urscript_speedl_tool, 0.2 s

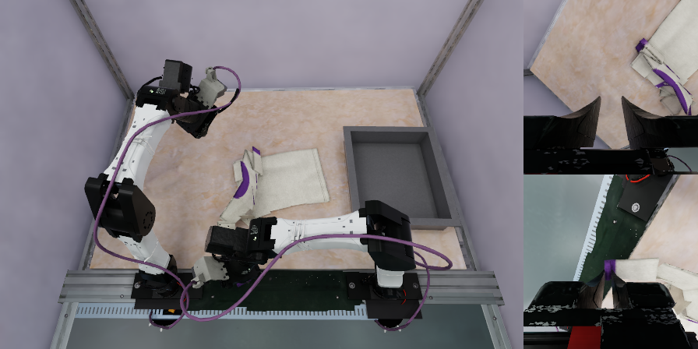R -79 864 177, -37 89 -26, -39 10 91, 11. L -202 730 579, 26 83 49, 74 15 -66, 41. Camera 947, -3 87 50, 100 3 0

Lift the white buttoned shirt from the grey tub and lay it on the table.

speedl(in_tool([0.002, 0.002, 0.001, -0.01, 0.02, 0.00]), a=5) # right
rq_move(255) # right
speedl(in_tool([0.017, 0.021, 0.019, -0.04, -0.03, 0.10]), a=5) # left
rq_move(138) # left
